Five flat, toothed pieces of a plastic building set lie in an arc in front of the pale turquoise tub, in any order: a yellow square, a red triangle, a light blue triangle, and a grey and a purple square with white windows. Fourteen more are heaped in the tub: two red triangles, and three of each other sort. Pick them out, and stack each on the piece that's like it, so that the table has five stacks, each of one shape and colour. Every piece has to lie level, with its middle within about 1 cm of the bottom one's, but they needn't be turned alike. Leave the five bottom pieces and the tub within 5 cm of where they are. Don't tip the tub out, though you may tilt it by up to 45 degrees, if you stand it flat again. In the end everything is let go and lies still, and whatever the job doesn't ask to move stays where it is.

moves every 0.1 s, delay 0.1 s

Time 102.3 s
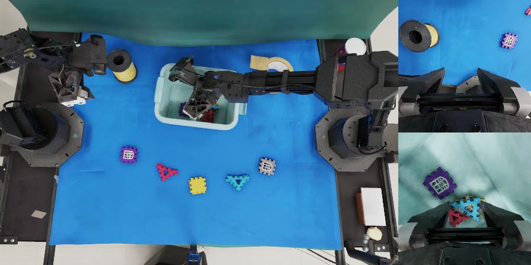C578 R508700318496599509566496575052 L432661318520598503513500401060

R501500500500500500494
R501500500500500500494
R500499500500500500494
R500499500500500500504
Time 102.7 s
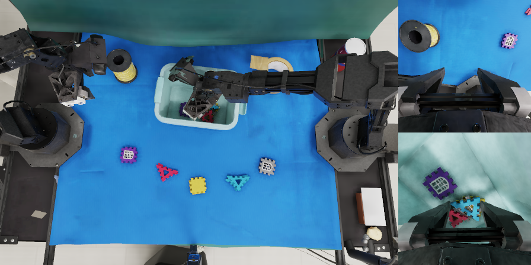C578 R508700318496599509566496575052 L432661318520598503513500401060

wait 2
R500488500
R500478500
R499454499500493500500
R496433498500486502500
R499425489500476502500
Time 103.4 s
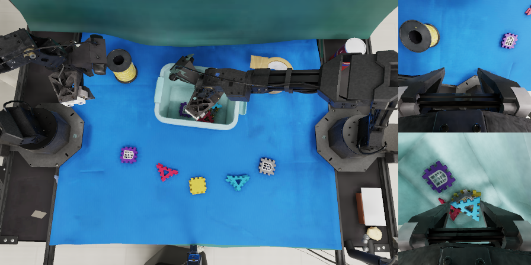C578 R510694318499600509562494578052 L432661318520598503513500401060

R503426479499468501500
R509439466499462501500
R512451454499460501500
R516468447498458501500
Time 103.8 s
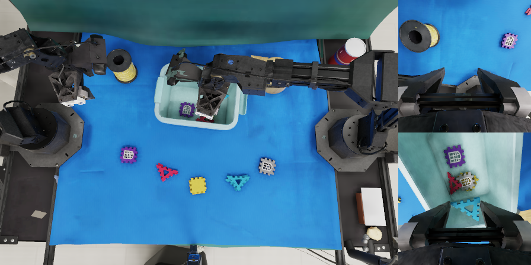C578 R513673312497600507527494596052 L432661318520598503513500401060

R520482445498458499500
R521494448498459499500
R521501448498459500500
R520507449497459501500
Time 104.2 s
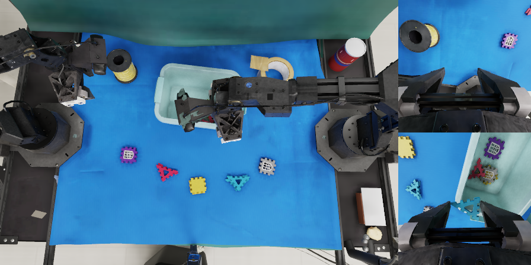C578 R520668295496600504475496597052 L432661318520598503513500401060

R520511450497459501500
R519516451497458501500
R520519451497458501500
R520524450497459501500
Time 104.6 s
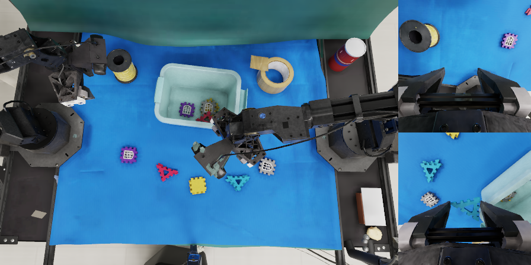C578 R527673279495600499430498572052 L432661318520598503513500401060

R521528450497459502500
R520535450497460502500
R521541449497461502500
R517543460498470501500
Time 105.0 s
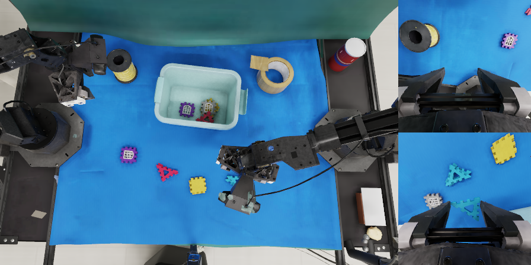C578 R534683262495600494404496528052 L432661318520598503513500401060

R513542470498477500500
R507534485499488500500
R505529492499494499500
R503521495
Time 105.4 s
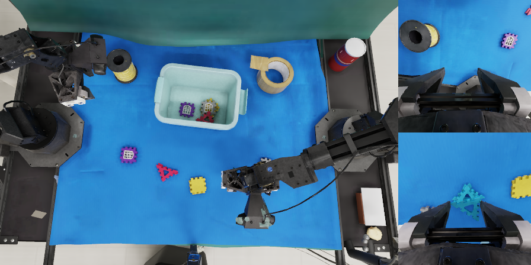C578 R537695254495599492400495503052 L432661318520598503513500401060

R503515495
R503509496
R504506496
R503505496
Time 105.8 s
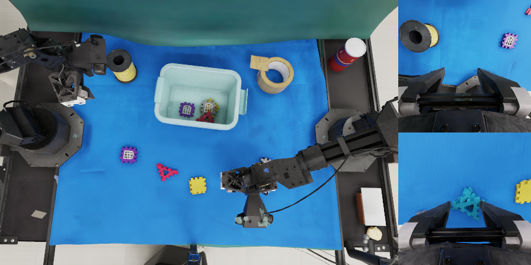C578 R537699254495599491400495503052 L432661318520598503513500401060

R504504496
R503504497
R503503497
R502502497
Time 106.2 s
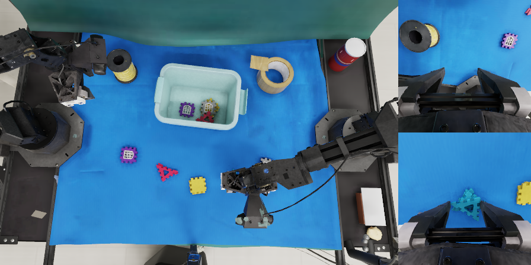C578 R537699253496600491400496502052 L432661318520598503513500401060

hold
hold
hold
hold
R500499500500500500514
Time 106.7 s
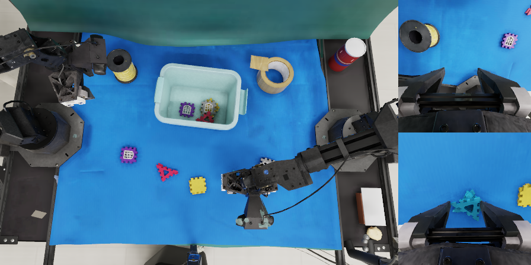C578 R538700253496600491400496502052 L432661318520598503513500401060

R500500501500500500510
R500499501500500500507
R500498501
R499488502500502500500
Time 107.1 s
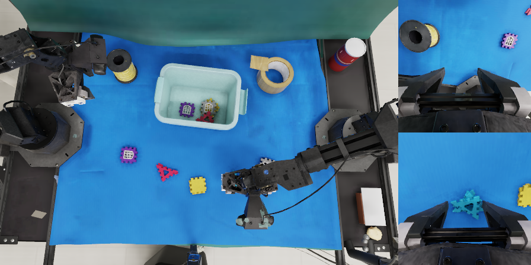C578 R538700253496600491400496502060 L432661318520598503513500401060

R499479503500504500500
R492462516500512499500
R483447527500520500500
R476443542501528499500
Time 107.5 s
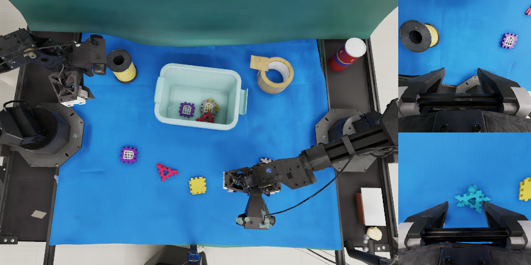C578 R539693255499600492400500509060 L432661318520598503513500401060

R473445548501532499500
R474452553502536498500
R473455556502538498500
R472461559503539498500
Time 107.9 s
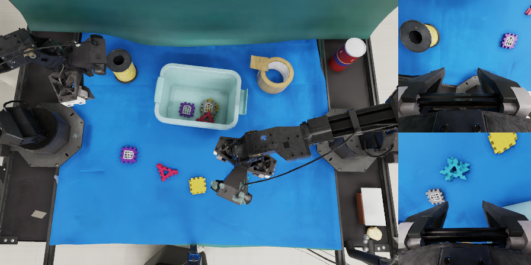C578 R532678271502600494412504547060 L432661318520598503513500401060

R472466561503540497500
R472477563504540496500
R471484565504540497500
R472500564505539497500
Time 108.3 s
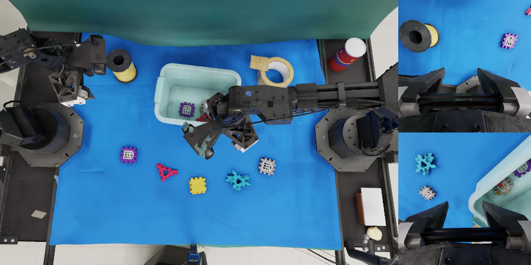C578 R523669291505600496444506583060 L432661318520598503513500401060

R474512563505538498500
R478531551505534498500
R482543541505531499500
R487544527504524500500
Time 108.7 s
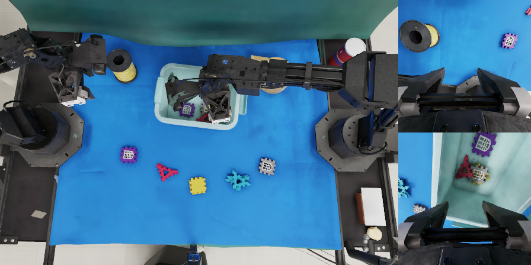C578 R516677310510600498487504599060 L432661318520598503513500401060

R490538515504517501500
R494525509503511501500
R498516506502506501500
R499506505501503501500
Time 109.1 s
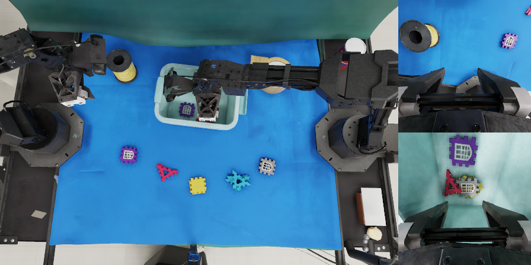C578 R513691315510599499506501600060 L432661318520598503513500401060

R499501504
R499497504
R499496504
R499496504
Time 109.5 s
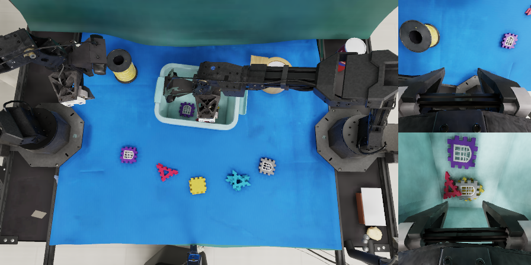C578 R513692315510599499507500600060 L432661318520598503513500401060

R499496504
R499496503
R499496502
R499497501
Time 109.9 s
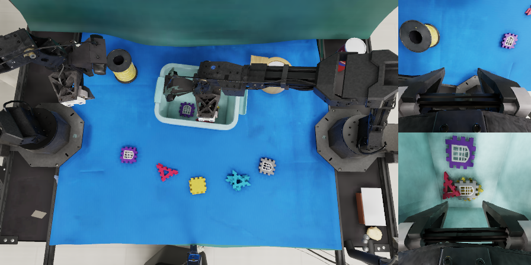C578 R513693315510599499508500600060 L432661318520598503513500401060

R499497501
R499498500
R499497500
R498497500
R499498501
R499498501
hold
R498494499499494502500
R497489499497487504500
R492492496495474508500
R488497493493465510500
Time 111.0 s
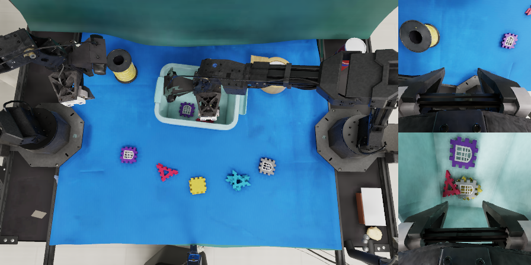C578 R512690315507600499496502600060 L432661318520598503513500401060

R487506491493461512500
R488511490493461512500
R489515491495461513500
R490517491496461514500
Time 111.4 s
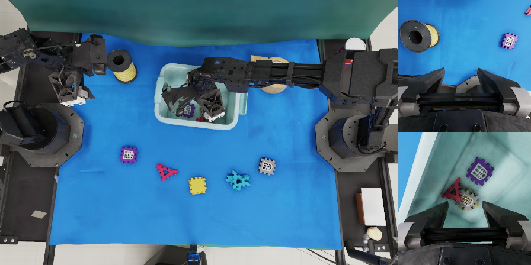C578 R507690313494599492449504586060 L432661318520598503513500401060

R492521492497470511500
R494524492497479507500
R498527495498490503500
R502530496498497499500
